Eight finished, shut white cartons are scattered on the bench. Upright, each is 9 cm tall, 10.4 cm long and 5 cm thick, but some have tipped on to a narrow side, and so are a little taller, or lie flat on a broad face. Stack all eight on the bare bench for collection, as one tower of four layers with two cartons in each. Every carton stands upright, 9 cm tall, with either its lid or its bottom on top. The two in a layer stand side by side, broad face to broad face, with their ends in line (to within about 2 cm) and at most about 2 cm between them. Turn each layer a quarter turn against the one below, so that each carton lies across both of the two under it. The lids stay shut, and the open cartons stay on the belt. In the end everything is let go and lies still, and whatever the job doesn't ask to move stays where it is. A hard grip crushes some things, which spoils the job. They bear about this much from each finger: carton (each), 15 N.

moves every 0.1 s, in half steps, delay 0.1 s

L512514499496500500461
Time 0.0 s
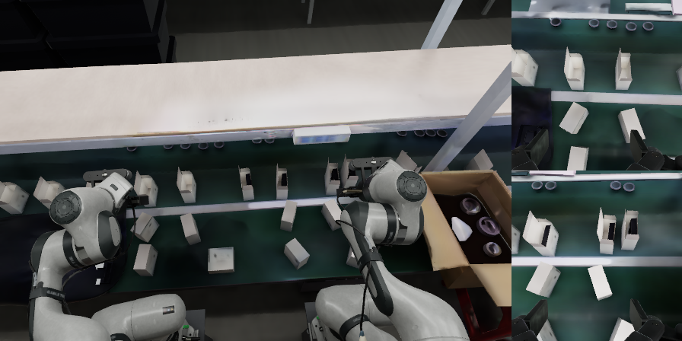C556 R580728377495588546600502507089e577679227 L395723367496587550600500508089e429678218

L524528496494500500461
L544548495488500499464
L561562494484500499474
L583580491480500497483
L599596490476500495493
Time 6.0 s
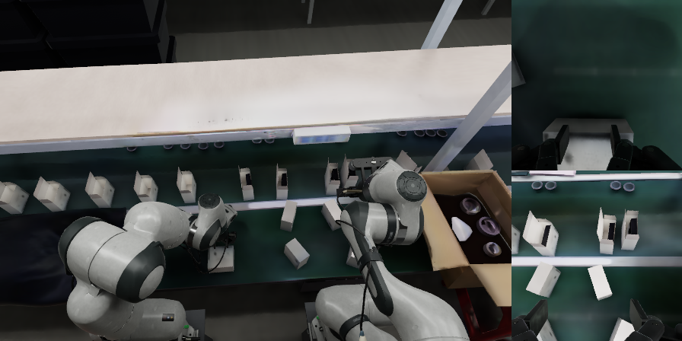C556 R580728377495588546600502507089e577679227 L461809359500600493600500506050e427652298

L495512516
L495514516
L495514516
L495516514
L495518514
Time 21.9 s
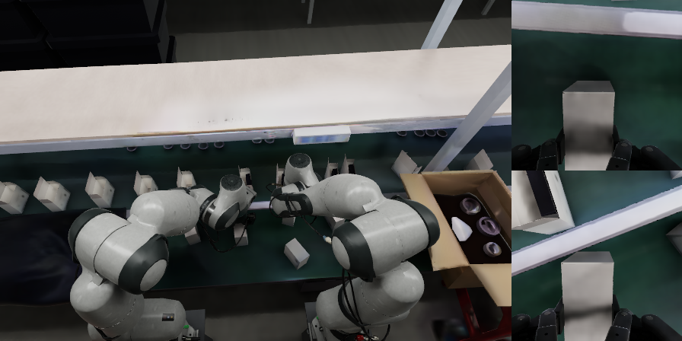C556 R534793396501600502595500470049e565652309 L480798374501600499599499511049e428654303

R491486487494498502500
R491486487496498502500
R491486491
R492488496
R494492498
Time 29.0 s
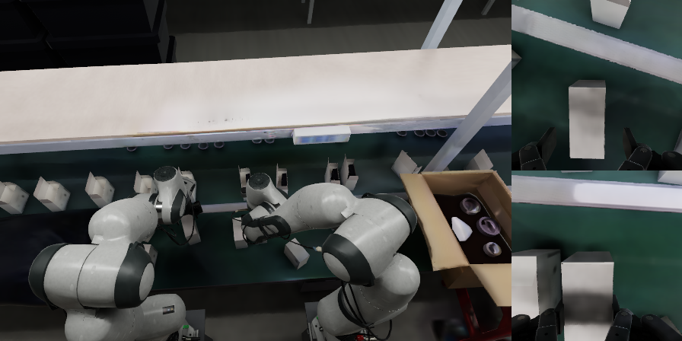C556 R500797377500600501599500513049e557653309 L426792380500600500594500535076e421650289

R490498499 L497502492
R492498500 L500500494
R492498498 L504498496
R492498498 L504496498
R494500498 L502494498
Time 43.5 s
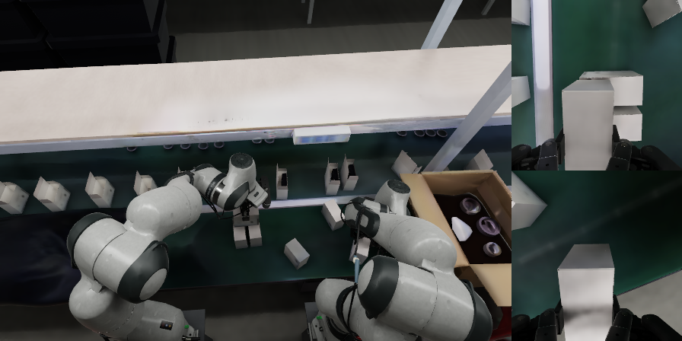C556 R600791353493598484592500462049e573650277 L486781383499600499509499400048e429653299

L500508500
L500504500502498500520
L500502500500498500520
R498488500502494500500 L500500500500498500516
R496474502502488500500 L502500500500500500507
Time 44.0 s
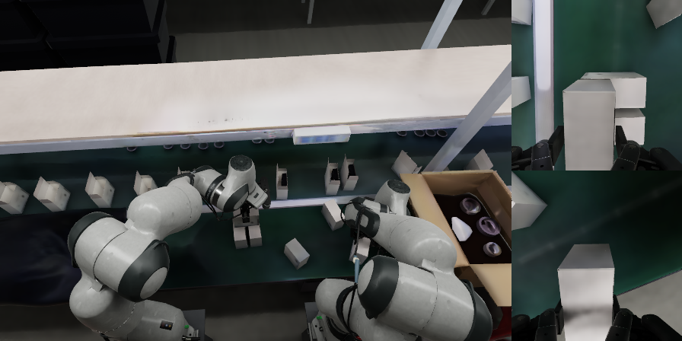C556 R600791353493598484593500462049e573650277 L486783383500600500510500401064e429653300

R468448504506464500500 L502486500
R438424502508444502500 L500472500
R394418503512424503500 L500448500
R366422504514410503500 L500426500
R344436500514404503500 L483404489496488502500
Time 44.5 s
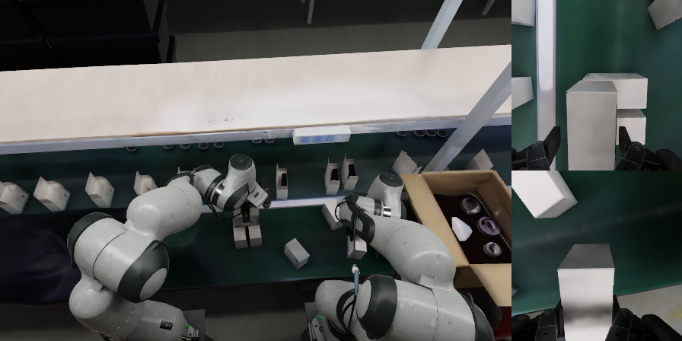C556 R593783356498599485599501489049e572652269 L486781384500600501511501401068e429653298

R334452494512402503500 L467390480494478500500
R330464491510402505500 L424412461492460500508
R332470492506402504500 L387438447490448499508
R334472492504402502500 L360476433490442499506
R336472494500402500500 L348500424490440499500
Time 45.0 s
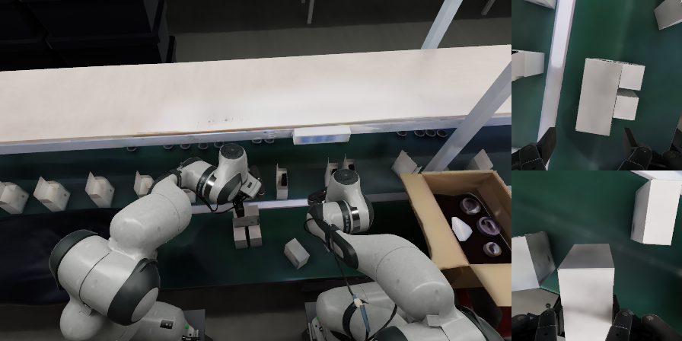C556 R564774359506600494587498550049e578656257 L476768383498600499529500404076e426650288

R336468498498402500500 L349514418490442499500
R335466504496402498500 L353518417492442498500
R335472506492406496500 L359518419492442498500
R335480506490408493500 L361516421494442498500
R343494506488420493500 L362516425494440500500
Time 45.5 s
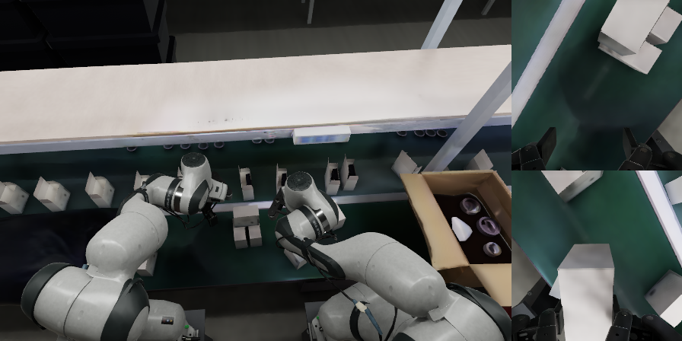C556 R535768360512599503541493591049e582654263 L447773372497600493562496422076e423650274

R349506509488432493500 L364516427494440500500
R357520511490446493500 L366518428494442500500
R361532515490456493500 L366518430496444502500
R367540518492464496500 L362518431496444504500
R373544518494470496500 L362518435496444506500
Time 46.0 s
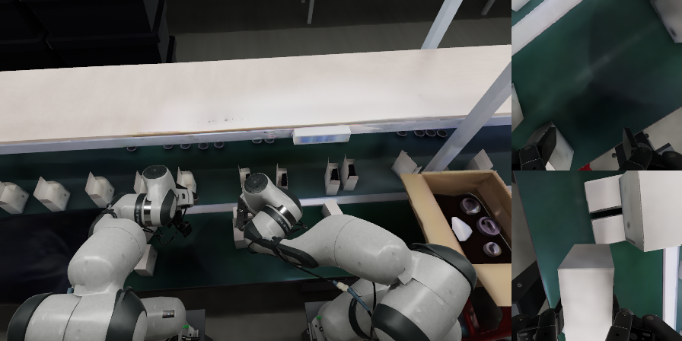C556 R510769361515599504504495600049e573650280 L420778361499599488587495450076e422650266

R389540517496476498500 L362520439496444506500
R405534514496480498500 L363522441496446508500
R429524510496486498500 L379530448498452506500
R447516507498490498500 L395536455498456506500
R466510504 L424544465498468504500
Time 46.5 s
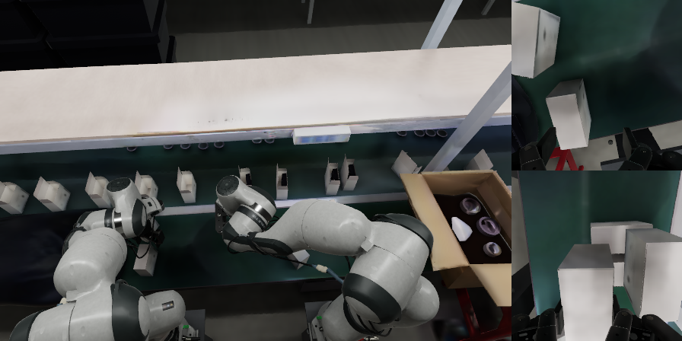C556 R493775363516599503490498600049e562650294 L393783350499599484599499483076e423651266

R480504503 L445552475498476502500
R488500499 L471548486498486500500
R492498498 L484540493498492500500
R494498496 L492524498
R494498496 L496512500
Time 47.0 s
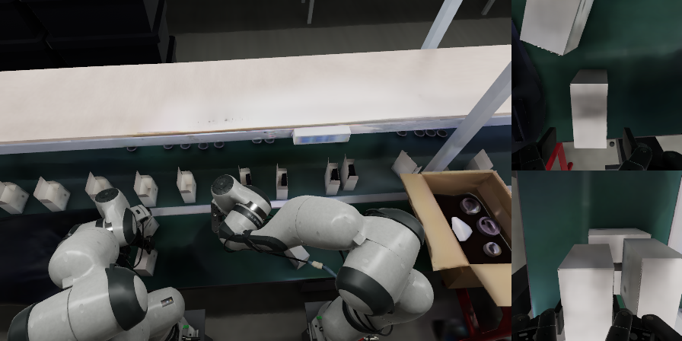C556 R490776364517599503489499599049e560651297 L385791346499599483600500496076e422650271

R494498496 L496504502
R496500498 L496500502
L496500502
hold
hold
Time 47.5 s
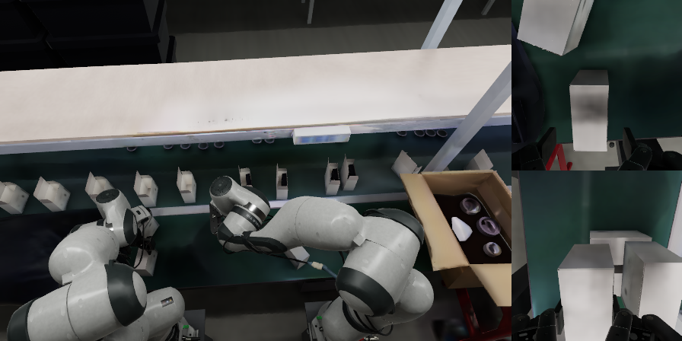C556 R489776363517599504488498599049e559651297 L384792346499599483600501497076e421650273

hold
hold
hold
hold
hold
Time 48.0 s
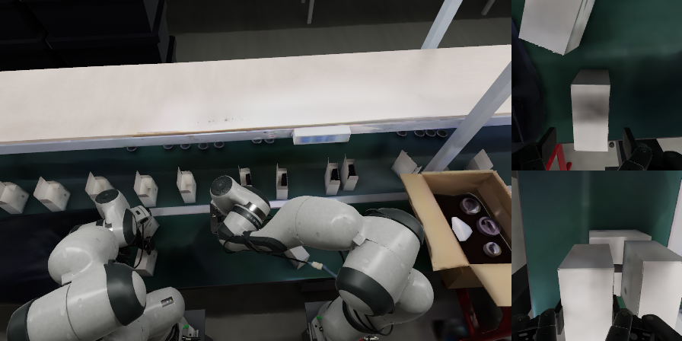C556 R489776364517599504488498599049e559651297 L384792345499599483600500497076e421650273

R500502504 L500510500
R500504508 L500520498
R497508512 L500536496
R495512516 L500550492
R495518516 L501554490
R495520514 L503554488
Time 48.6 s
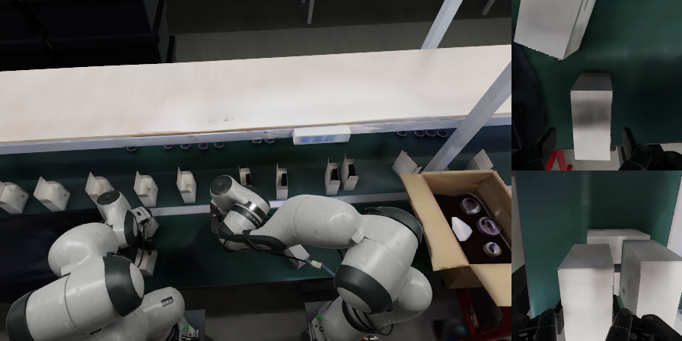C556 R490777365517598504488498599049e559651298 L384796346499599483600500496076e419649277

R495522512 L503544488
R495522510 L503536490
R495520510 L503524490
R495518510 L504518492
R496514508 L504510492
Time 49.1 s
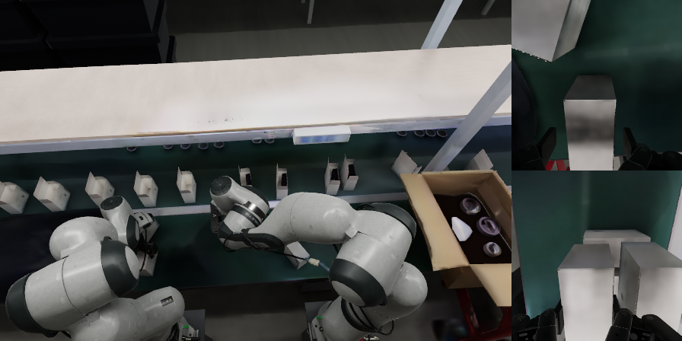C556 R489781366518598503488499599049e557651301 L383803345500598483600500496076e415650285

R496510508 L504506492
R498506508 L502502492
R498502508 L502502492
R498502506 L502502492500498502472
R498500506 L502502492500496502472
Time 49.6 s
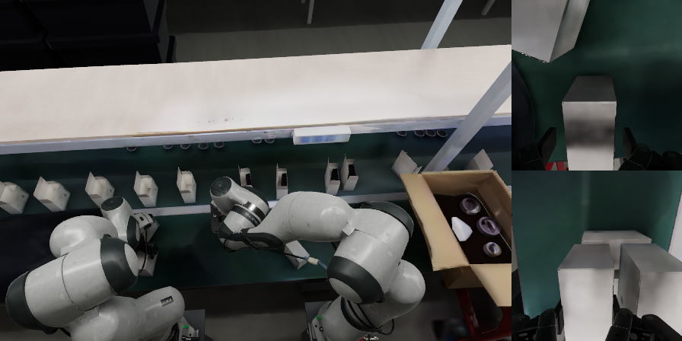C556 R489782366518598503488499599049e556652302 L384804345500598483600500496074e414650286

R498502506 L504502494500498500476
R500502504 L504500496500498500486
L502500498500500500495
hold
R502502500500502500506
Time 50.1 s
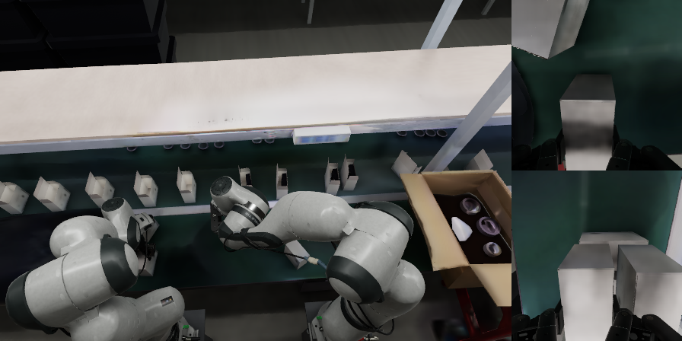C556 R489782367517598504488498599049e556652302 L384805344499598482600500497049e414650286

R502502498500500500506
L502494498
L502488498
R500490496 L502472498
R500478498 L502458498
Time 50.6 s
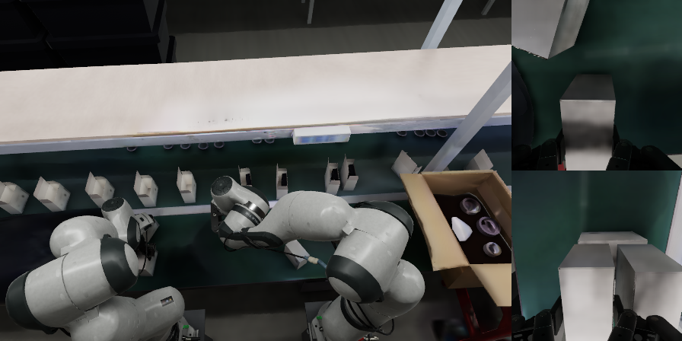C556 R489782367517599504489498599056e556652302 L384805344499598482600500497049e415650285

R502454498 L502438498
R502432498 L504422498
R512410499500508500500 L506426500
R522396495498514502500 L508434502
R564412504500532504521 L512454503
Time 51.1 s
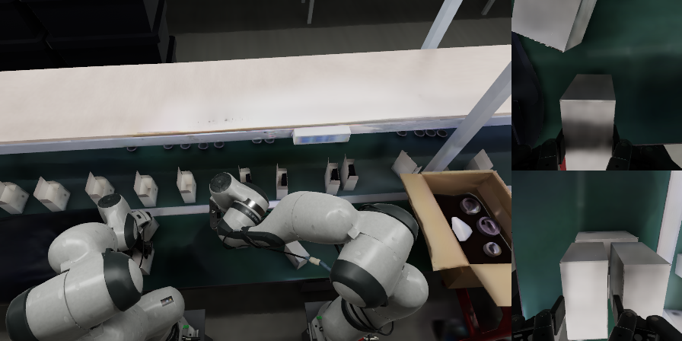C556 R488775369516598506490496599056e558651299 L382797344498598482600502498049e418649278

R599434512500546508521 L514470503
R631470518501554508518 L516482503500502494500
R649498517501556510510 L516486503498502494500
R651516513501556510500 L514488503500502494500
R643524513501556514500 L510490505
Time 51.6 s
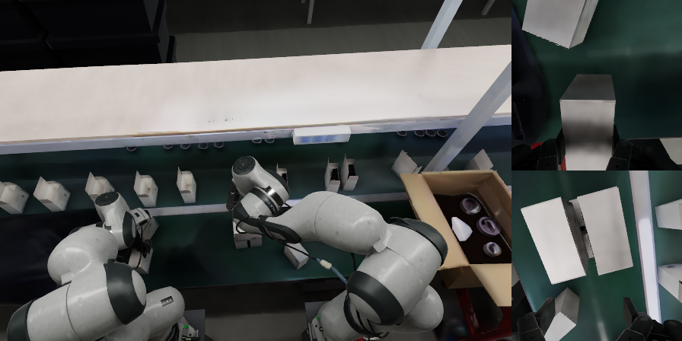C556 R507768376515599504518493598077e566650291 L383793344498598483600502498049e421650273

R637526515503554514500 L506494504
R633526516503554514500 L500496504
R631526516503554514500
R629526518503554514500
R629526520503554514500
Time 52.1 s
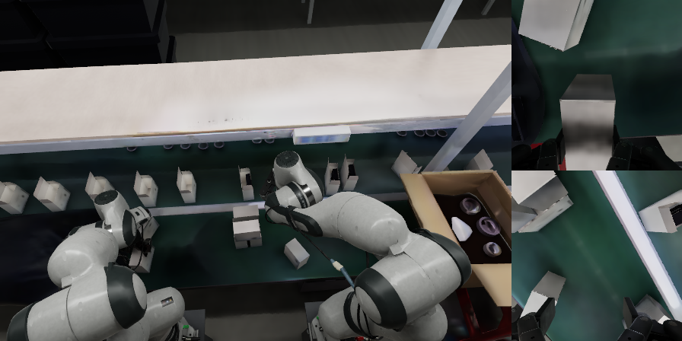C556 R534774382511599502550493586077e571649287 L384792344499599483600500497049e421650271

R627526522503554512500
R627526524503554512500
R627526528503554512500
R622530530501554512500
R620536532499552510500
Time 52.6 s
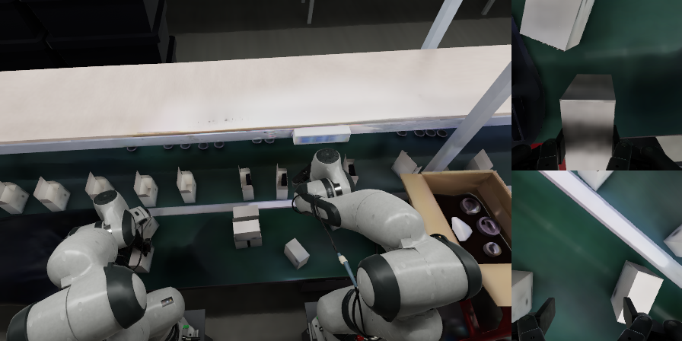C556 R561779388506600501576495565077e574649288 L384792344500599483600500497049e421650271

R602544528499546510500
R586548529497540510500
R559550526498530508500
R539552524498522506500
R519544519498514504500
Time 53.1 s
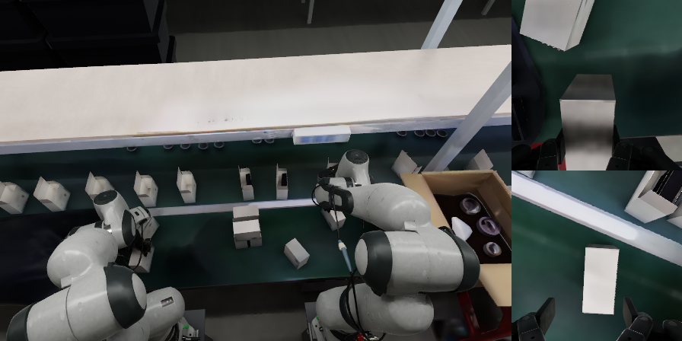C556 R580786392502600501590498543077e575650296 L384792344500599483600500497049e421650271

R507534514498510504500
R501518512498506504500
R499506510500506504500
R497500510
R498496508
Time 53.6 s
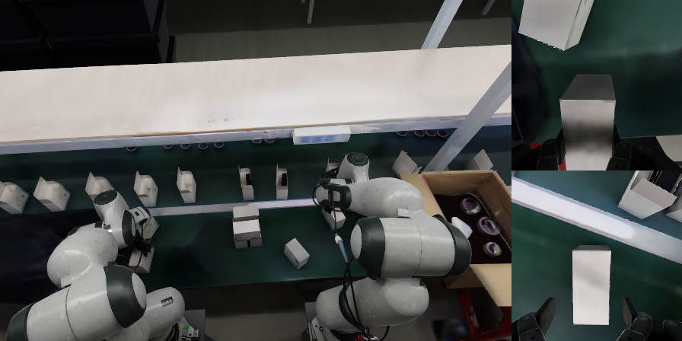C556 R582792393502600500592498540077e574651303 L384792344500599483600500497049e421650272

R498496506
R498496506
R498498504
hold
hold
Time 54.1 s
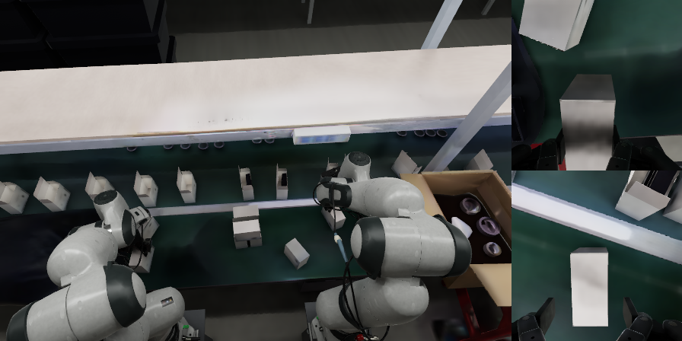C556 R582792394501600501593499537077e574651303 L384792344500599483600500497049e421650272

R496500500
hold
hold
hold
hold
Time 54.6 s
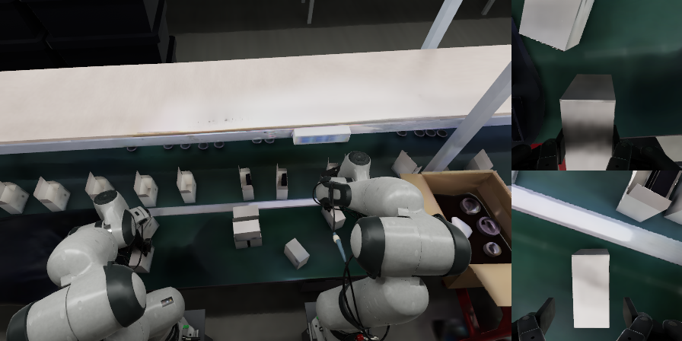C556 R581792395500600501593499538077e574651303 L384792344500599483600500497049e421650272

hold
hold
hold
R500510498 L518492505
R500520498 L537484510
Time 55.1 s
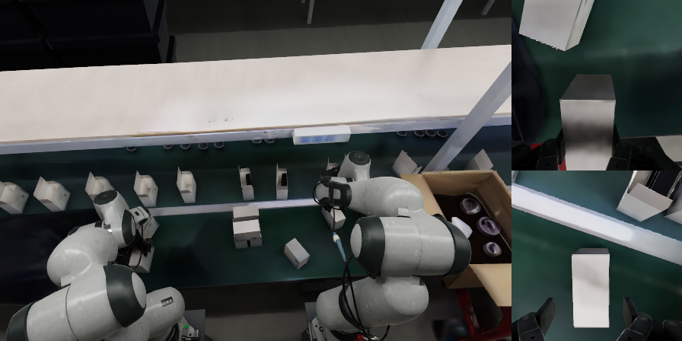C556 R582792394500600500592500538077e574651304 L384792344500599483600500497049e421650272

R500536500 L563470520500498500500
R502550502 L585456523498496500500
R502554506 L608440529498494502500
R503554508 L626428532500492502500
R503546508 L636422533502492502500
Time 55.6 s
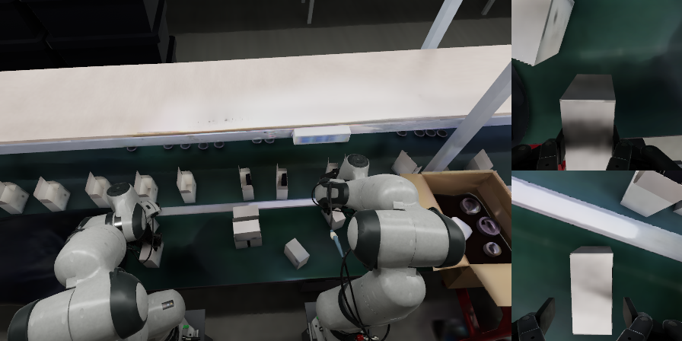C556 R581797393500600498592501538077e574652308 L396788350500598482600500497049e422650269

R501536508 L638420531502492502500
R501526510 L638420531500492500500
R499518510 L636422531500490500500
R499512510 L636424533498490500500
R499506510 L636426533498490500500
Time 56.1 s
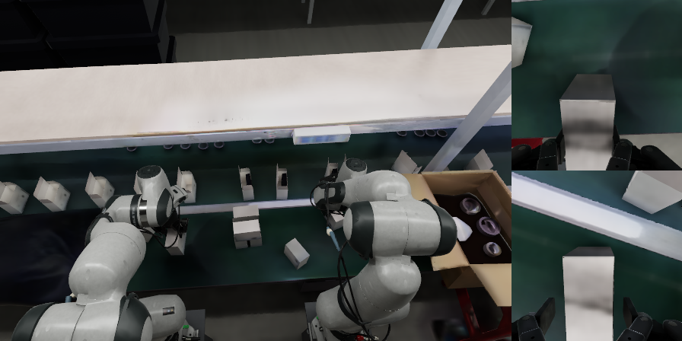C556 R582803393500600498592501538077e573653314 L422775358500599483600500500049e425651263

R499504510 L636426533498490500500
R499502510 L636428535498490500500
R500504508506500500472 L638432537496490500500
R500504506504500500472 L638434539494492500500
R498506502502500500476 L638436541494492500500
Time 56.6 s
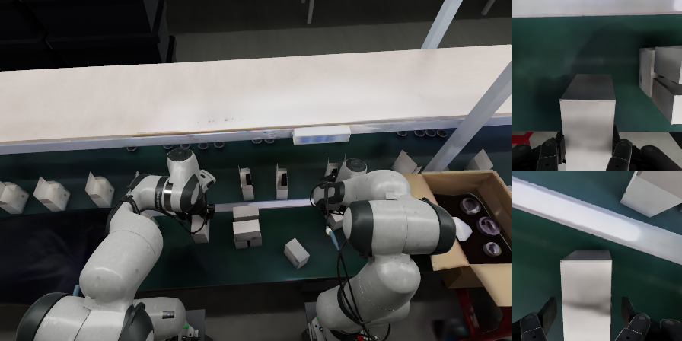C556 R582803395500600499592500538069e573653315 L448761365500599485600501504049e426651265

R498504498502500500485 L638438541492492498500
R498502498500500500494 L630448540492490498500
R498500496 L620456538492490498500
R498500496 L596484530492492498500
R498500496 L577506523492494500500
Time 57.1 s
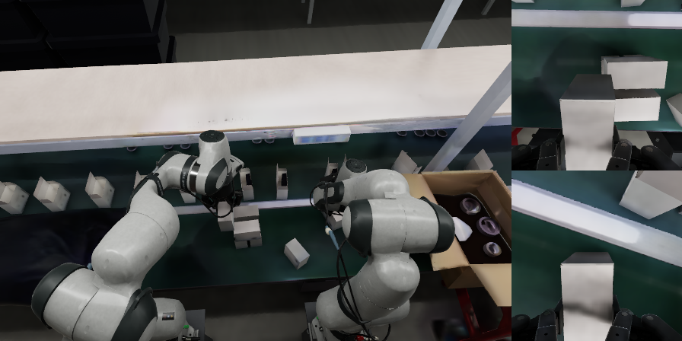C556 R582804395500600500592500538049e573654315 L471751372501599485600500508049e427650275

R498494496 L547520515494496502500
R500488496 L525524510496496502500
R500472496 L509516509
R500456496 L501508510
R500436496 L499502510
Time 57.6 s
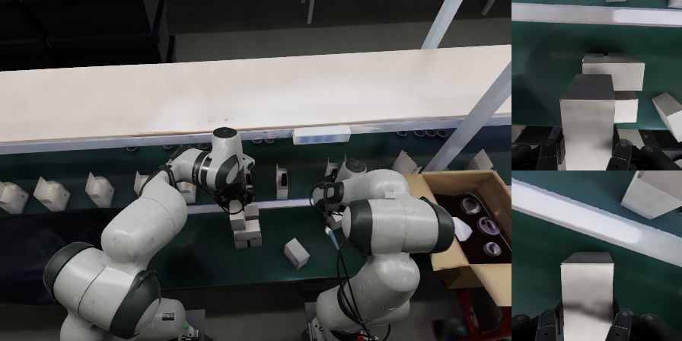C556 R582804395500600500592500538049e573653314 L480754373503598481600499509049e427650283

R500422492 L497498510
R503424490 L497498510
R507434490 L498498508
R511452491 L498500508
R513470489 L498500504
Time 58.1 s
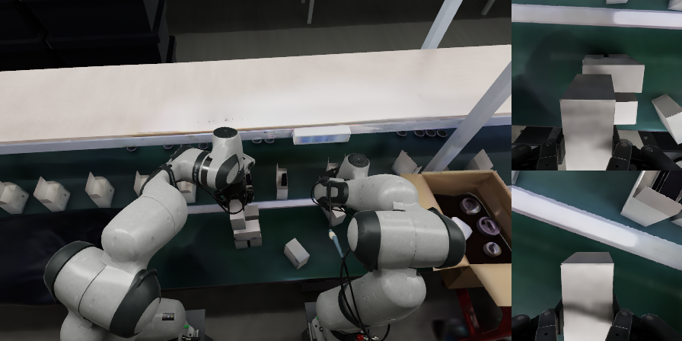C556 R580795396498600502592501539049e574651307 L480754374502598482600500510049e427650283

R515482489496502496500
R515486489496502496500
R515488489496504496500
R515488489496504496500
R513488491
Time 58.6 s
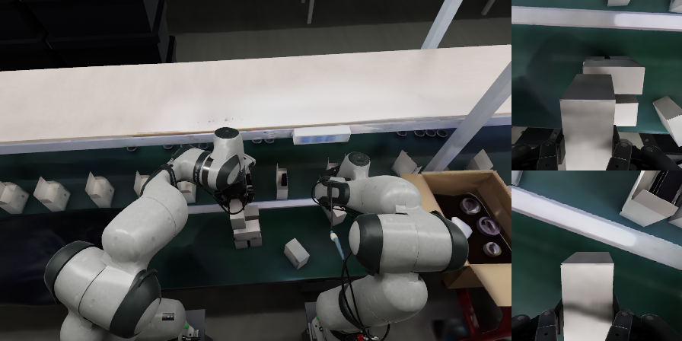C556 R580793395499600501592500539049e574651305 L480754374501598482599500510049e427650283

R508488495
R504492498
R502496500
hold
hold
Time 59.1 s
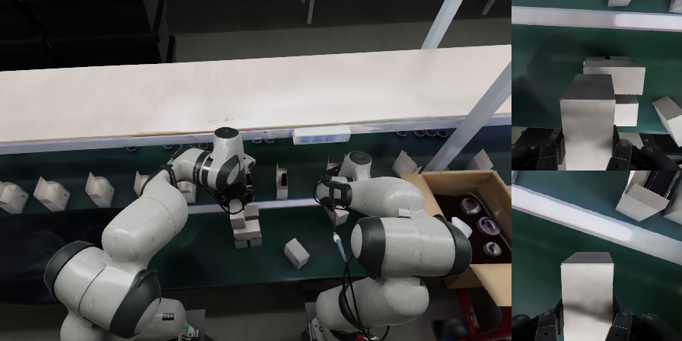C556 R582791395500600501593500538049e575651303 L479754374501598482599500510049e427650283

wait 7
L498504500
L498508498
L498514498
L496520498
L496526498
L496528498
L498530498
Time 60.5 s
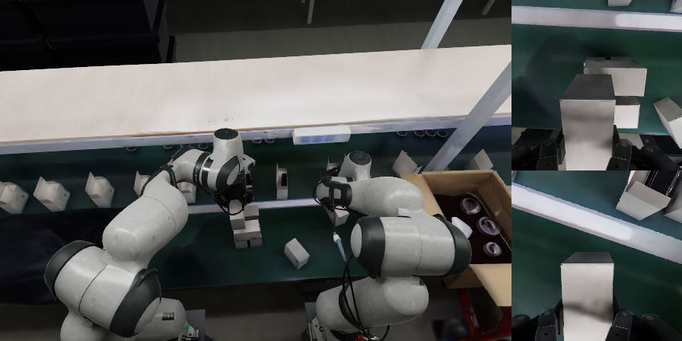C556 R582792394500600500593500538049e575651303 L479755374501598482599500510049e427650284

L498528498
L498526498
L498522498
L496518498
L496514500
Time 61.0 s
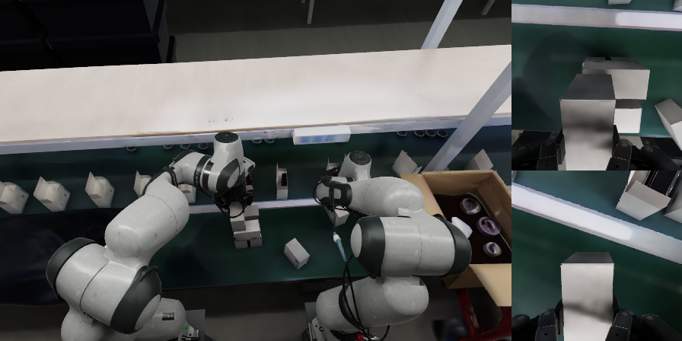C556 R582792394500600500593500538049e575651303 L479759374502598482599500510049e427650285

L496512500
L496510500
L496508498
L496508498
L496508498
L498508498
L498506498500500500520
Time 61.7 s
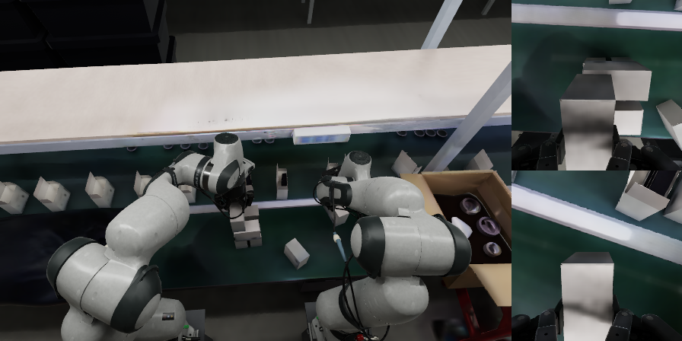C556 R582791394500600500593500538049e575651303 L479760374502598482599500510049e427650285

L500504500500500500520
L500504500500500500516
L500502500500500500507
R482492495 L500486500
R468482492500502500500 L500472500
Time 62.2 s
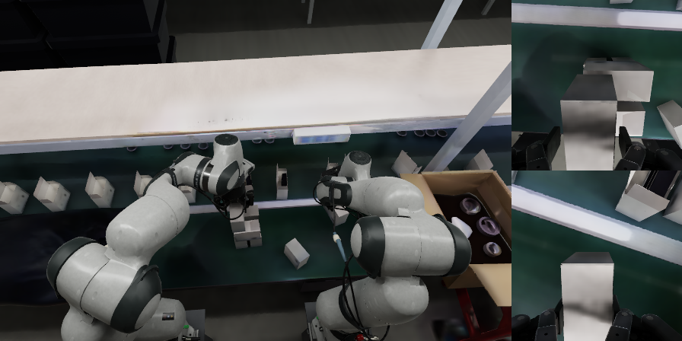C556 R582791395500600500593500538049e574651303 L479761374501598482599500511068e427650285

R441466486500506500500 L502450500
R421450479500510500500 L500428500
R396430467498512500500 L484406497502504500500
R380416456498514500500 L466392494504506498500
R373408450498514500500 L420416493508512497508
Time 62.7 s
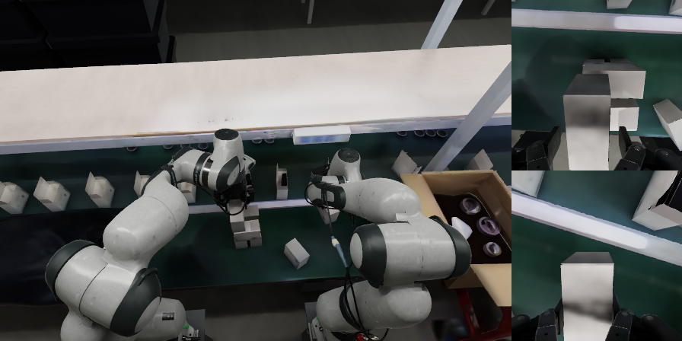C556 R569787395500600501594500535049e573650299 L479754375501599484600500510068e427650283

R371404446498516498500 L382444493512516495508
R373406444498516498500 L356482489514518493506
R375408446498518500500 L345510484514518493500
R375410448498518500500 L347528484516518493500
R375412450496518500500 L351536485518520493500
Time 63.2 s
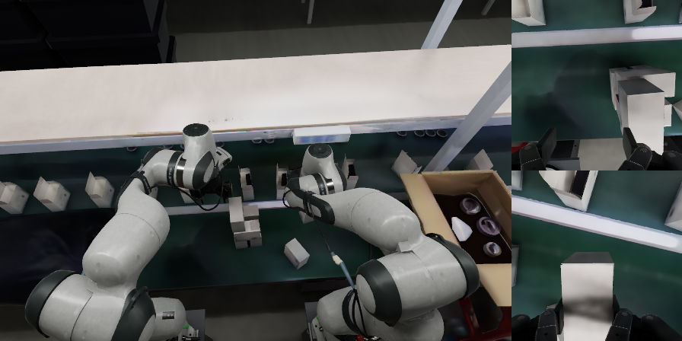C556 R544771389501600502596498528049e573649286 L457747377502600491600498500076e426650271

R375412452496518500500 L353536485520520495500
R373412454496518500500 L353536487520520495500
R375416454494518500500 L353534487520520495500
R375420454494518500500 L352534489520520495500
R382442459494516500500 L354534491520520497500
